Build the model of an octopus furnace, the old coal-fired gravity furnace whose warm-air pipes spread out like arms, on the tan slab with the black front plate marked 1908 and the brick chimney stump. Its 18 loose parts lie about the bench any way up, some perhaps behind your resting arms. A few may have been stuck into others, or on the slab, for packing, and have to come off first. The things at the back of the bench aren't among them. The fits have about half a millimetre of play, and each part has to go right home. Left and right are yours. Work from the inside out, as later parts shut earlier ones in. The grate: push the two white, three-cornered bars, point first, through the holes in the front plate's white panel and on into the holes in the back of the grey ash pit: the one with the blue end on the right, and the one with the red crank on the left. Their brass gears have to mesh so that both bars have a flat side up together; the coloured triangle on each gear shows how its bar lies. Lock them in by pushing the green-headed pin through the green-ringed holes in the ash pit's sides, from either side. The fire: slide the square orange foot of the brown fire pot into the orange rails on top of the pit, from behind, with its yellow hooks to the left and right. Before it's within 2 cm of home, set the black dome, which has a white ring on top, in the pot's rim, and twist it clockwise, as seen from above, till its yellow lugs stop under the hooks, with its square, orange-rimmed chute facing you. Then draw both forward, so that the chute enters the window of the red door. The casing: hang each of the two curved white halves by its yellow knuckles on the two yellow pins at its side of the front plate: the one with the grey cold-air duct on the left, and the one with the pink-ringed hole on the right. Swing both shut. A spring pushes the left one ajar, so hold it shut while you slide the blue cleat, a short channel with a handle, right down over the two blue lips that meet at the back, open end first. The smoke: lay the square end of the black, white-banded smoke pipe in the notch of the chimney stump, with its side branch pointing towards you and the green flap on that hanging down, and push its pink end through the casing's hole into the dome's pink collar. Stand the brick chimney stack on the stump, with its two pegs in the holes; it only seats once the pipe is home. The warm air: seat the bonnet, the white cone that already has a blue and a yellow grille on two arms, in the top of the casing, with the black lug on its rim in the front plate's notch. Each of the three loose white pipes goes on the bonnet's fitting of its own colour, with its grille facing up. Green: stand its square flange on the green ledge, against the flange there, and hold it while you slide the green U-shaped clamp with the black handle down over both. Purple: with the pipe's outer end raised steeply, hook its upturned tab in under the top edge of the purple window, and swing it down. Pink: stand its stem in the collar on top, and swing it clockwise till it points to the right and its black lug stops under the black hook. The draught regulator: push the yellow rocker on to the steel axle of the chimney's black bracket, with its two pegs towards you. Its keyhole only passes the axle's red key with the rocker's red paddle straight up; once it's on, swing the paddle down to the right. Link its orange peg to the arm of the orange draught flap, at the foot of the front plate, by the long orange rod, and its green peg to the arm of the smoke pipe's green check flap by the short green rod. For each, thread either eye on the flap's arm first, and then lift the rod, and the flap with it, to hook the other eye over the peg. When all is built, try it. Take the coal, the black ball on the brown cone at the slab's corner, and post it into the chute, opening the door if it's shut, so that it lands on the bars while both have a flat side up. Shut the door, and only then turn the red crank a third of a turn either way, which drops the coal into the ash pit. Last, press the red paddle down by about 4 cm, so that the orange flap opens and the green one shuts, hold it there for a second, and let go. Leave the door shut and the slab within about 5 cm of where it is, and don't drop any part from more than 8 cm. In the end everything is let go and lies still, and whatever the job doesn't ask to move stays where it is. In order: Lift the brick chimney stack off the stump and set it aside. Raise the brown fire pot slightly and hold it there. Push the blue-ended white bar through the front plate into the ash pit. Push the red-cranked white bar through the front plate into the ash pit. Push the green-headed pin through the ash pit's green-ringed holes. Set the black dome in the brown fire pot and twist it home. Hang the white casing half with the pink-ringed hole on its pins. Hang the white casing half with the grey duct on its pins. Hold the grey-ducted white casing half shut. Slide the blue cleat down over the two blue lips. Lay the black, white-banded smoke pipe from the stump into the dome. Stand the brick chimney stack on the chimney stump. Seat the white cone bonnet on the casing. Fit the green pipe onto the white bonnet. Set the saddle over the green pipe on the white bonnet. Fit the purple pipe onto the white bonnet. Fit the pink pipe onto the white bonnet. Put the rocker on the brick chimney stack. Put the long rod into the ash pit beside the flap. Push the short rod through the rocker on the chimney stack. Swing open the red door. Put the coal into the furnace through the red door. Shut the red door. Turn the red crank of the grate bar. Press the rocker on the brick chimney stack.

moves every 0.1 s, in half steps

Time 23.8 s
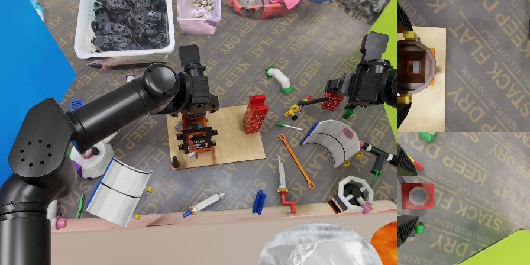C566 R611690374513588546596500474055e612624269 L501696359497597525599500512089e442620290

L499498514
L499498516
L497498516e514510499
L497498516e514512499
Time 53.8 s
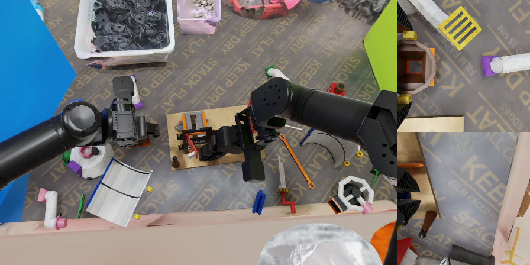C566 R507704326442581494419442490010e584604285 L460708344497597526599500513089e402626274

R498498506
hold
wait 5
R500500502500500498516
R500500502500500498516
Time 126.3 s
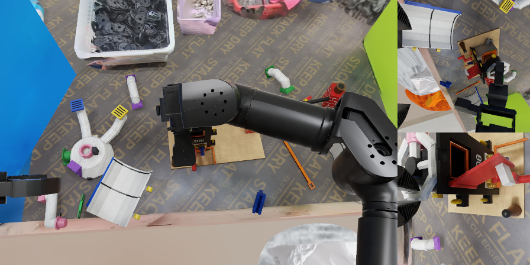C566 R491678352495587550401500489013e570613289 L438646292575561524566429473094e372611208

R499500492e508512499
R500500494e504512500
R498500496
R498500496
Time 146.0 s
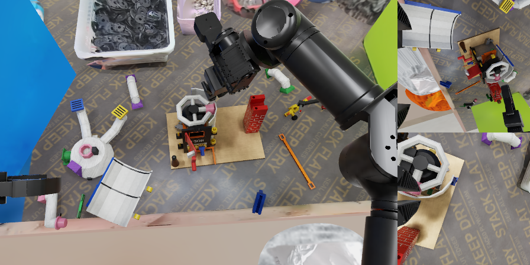C566 R515667356488596524590500544012e569602288 L438646292575561524566429473094e372611208

hold
hold
hold
hold
R517496481498500506500 L502516498506498504500
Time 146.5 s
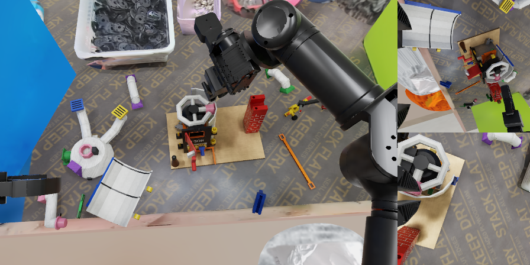C566 R516667355488596524590501545012e572602287 L438646292575561525566430473094e372611207

R534488462499502514500 L504532494514496507500
R547484453499504518500 L507542488516496507466
R541484443497502520500 L509544485518496507466
R540484441497502520500 L509548485519494509470
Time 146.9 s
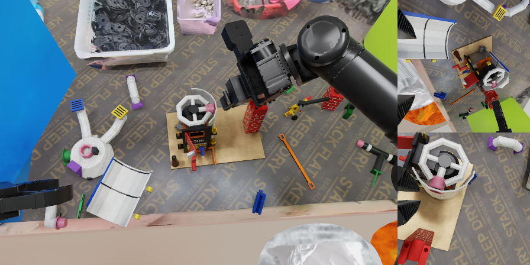C566 R524665347478595523590511542012e590604282 L438653291571561534570437468076e374612197

R528488462499500512500 L507532488512496505484
R528486462499500512500 L509530487512498505500
R533482452499502518500 L505538492516496507500
R549482449499504520500 L511546485518496507500
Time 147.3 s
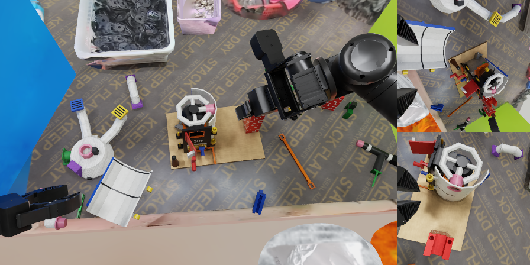C566 R533662337467592523589523540012e607606273 L439662290565561545576446463060e377614186

R526488460499500514500 L509532489512496503500e518500461
R526486462499502514500 L511530487510496503500e518498463
R533482452497502518500 L505542490514496507500
R549482447497504520500 L511548483516496507500
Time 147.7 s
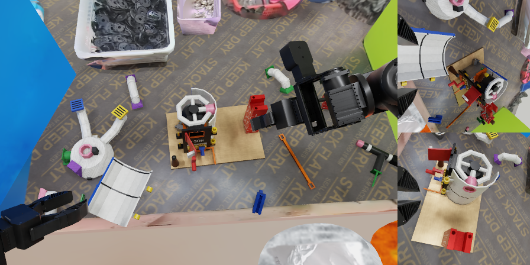C566 R540659329457587522586534537012e618609263 L439670288561558554580454460060e382615177

R530488462499502512500 L511530487512496503500
R530488464499502512500 L513530489512496503500
R533482452499500516500 L507538492516494507500
R549480449499504520500 L511546485518494505500
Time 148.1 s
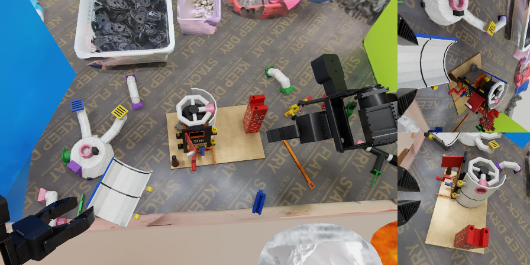C566 R547656320448582522583543535012e627611251 L440677287555555563583464458060e386618170

R530488464499502512500 L511530489512496501500
R532488464499502512500 L513530489510496501500
R537484452499502516500 L507538492516496507500e517508479
R553482449499506518500 L511548485516494505500e519512479
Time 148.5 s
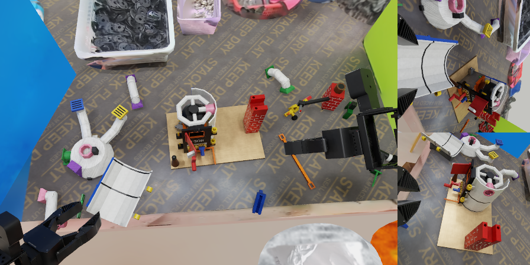C566 R554653313441577522579551533012e633612239 L441682286552550570586471457060e390621165

R530488464499502512500 L507536488510494501500
R532488466499502512500 L505534488510494501500
R537484454499502516500 L503538492516494507500
R551482449499504518500 L507550488516492507500
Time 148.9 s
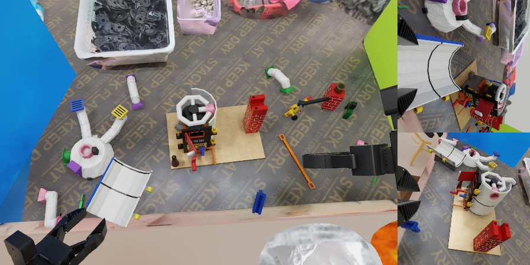C566 R562650303432569522572562531012e636612224 L442691283546544577589481458060e394625162

R530488464499502512500 L505534492510494501500
R532488466499504512500 L505534490510496501500e506522500
R535484456499502516500 L503536492516496507500e508530499
R544486459499504514500 L507544488512494505500
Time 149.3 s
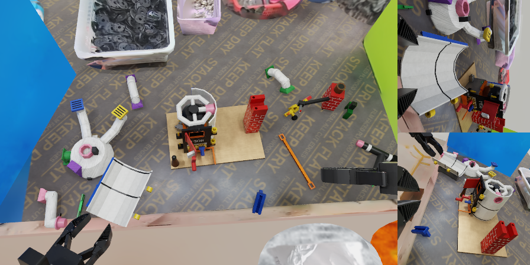C566 R569647295425562523566569529012e637612213 L443698282542537583591489459060e396631160

R530488466499502512500 L505536492510494503500
R519492481498502506500e498490470 L502520496508498501500
R508496494e499488486 L502522496508498501500
L502524496510496503500
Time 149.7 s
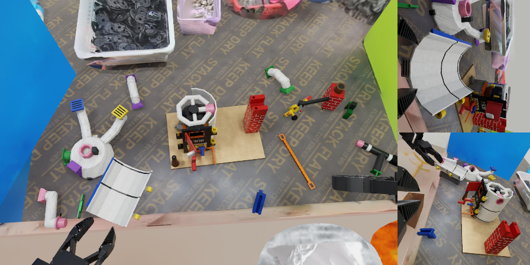C566 R573646291423559523564572527012e637611208 L443703280539532586592494461060e399636159

L502526494508496503500
L502520496506496504500
L502516498506498504500
L502514498
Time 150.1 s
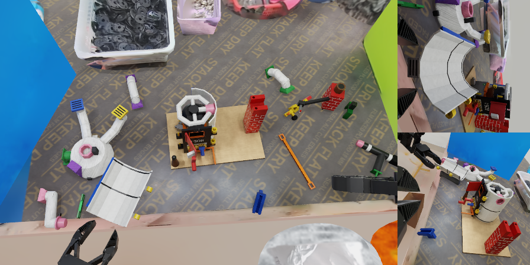C566 R573646291423560523564572527012e637611208 L444706280537529588593498462060e403641158

L500512498504498502500e531524486
L502512498506498502500e539526482
L500512498506496502500
L500510500
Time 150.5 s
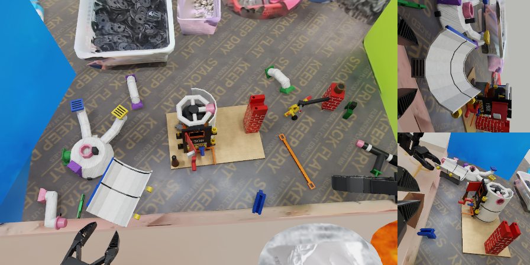C566 R573646291423559523564572528012e637611208 L444709279535526590593501463060e408645156

L500504500
Le514506493
Le514504493
hold
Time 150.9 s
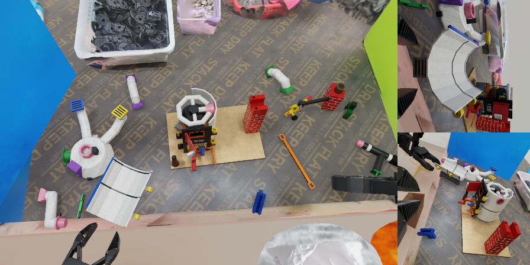C566 R573646291423559523564572528012e637611208 L444709279535526590593500464060e410646155

hold
hold
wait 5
L504504508
L507508516
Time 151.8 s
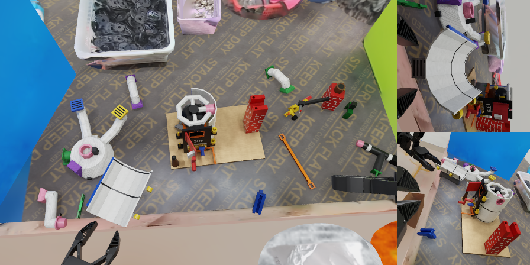C566 R572646291423559523564572528012e637611208 L444709280535526590593501464060e410647156

L511512523
L514514525e526536504
L513510523e534534500
L505504516
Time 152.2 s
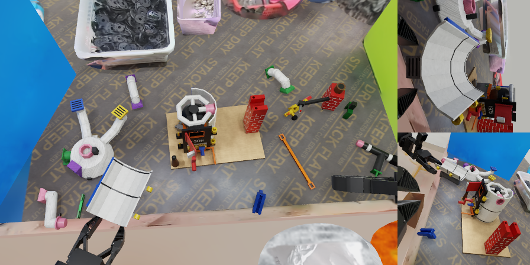C566 R573646291423559523564572528012e637611208 L446711284535527590593501464060e414652157

L505502514
L507506512
L507506512e530522498
L505506512e536522496
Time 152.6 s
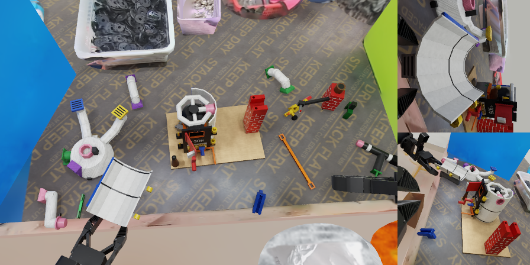C566 R572646291423559523564572528012e637611208 L448712287535526590593501463060e417656158

L501504514
L503502514
L504504506500500500460
L502504502498500500460
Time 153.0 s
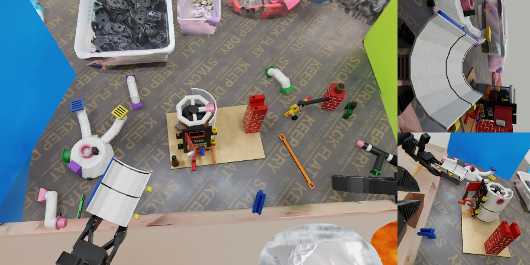C566 R572646291423559523564572528012e637611208 L448712289535526590593501464044e419658158

L500504498498500500460
L500500500500500498465e508502498
L500500500500500498465e508502498
L498500500500498500465
